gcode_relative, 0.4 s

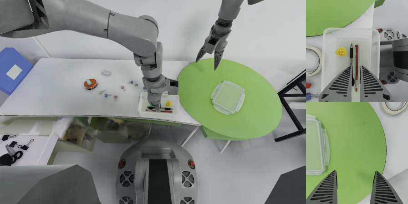R 635 -291 110, 9 -6 -99, 60 80 0, 106. L 372 -6 33, -1 -12 -99, -100 9 0, 22. Base. Head 0 57. Camera 45 25 607, 54 0 -84, 0 -100 0

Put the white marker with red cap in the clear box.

T1 G91 G1 X0.0 Y0.0 Z0.0 A0.0 B0.0 C0.0 S107.6
T2 G91 G1 X0.4 Y-1.2 Z31.3 A-0.1 B-0.1 C-0.2 S22.5
